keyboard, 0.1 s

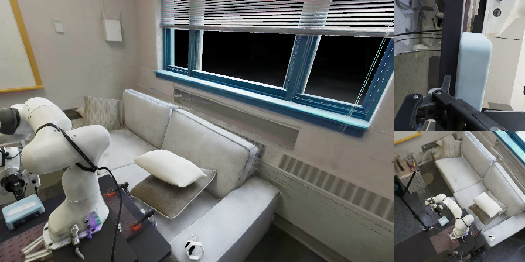R -763 699 645, 78 6 -62, 9 -100 2, 86. Camera 1058, 2 44 90, 100 -5 0

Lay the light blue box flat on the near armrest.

> d1 s1
